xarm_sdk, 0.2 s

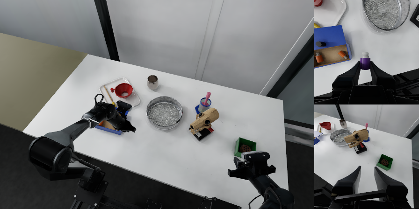R 225 -279 210, 70 31 -65, 41 -91 0, 33. L 247 240 120, 21 -15 -97, -17 -98 11, 26. Camera -109 -50 928, 55 19 -82, 33 -95 -1
right.set_servo_cartesian([224.8, -279.3, 210.1, 179.8, -49.6, 24.3])
right.set_gripper_position(286)
left.set_servo_cartesian([246.7, 239.9, 120.0, 173.3, -13.3, -8.6])
left.set_gripper_position(218)

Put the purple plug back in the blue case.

right.set_servo_cartesian([224.7, -279.3, 209.8, 179.9, -49.5, 24.2])
left.set_servo_cartesian([242.7, 271.7, 107.7, 175.2, -9.2, -6.6])
left.set_gripper_position(124)
